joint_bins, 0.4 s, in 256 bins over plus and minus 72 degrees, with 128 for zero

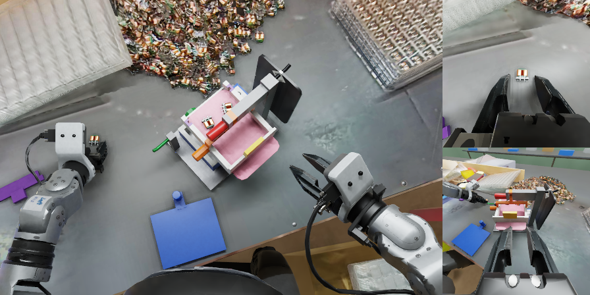R joints 12 -60 -15 -47 60 35 14, 241 -120 178, 66 63 -40, 69 -72 0, 22. L joints -10 51 -4 0 -53 38 11, 320 270 10, 73 1 -68, 2 -100 0, 39. Camera 107 3 718, 28 0 -96, 2 -100 0

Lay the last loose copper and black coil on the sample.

128 128 128 128 128 128 128 70 129 128 128 128 128 128 128 0
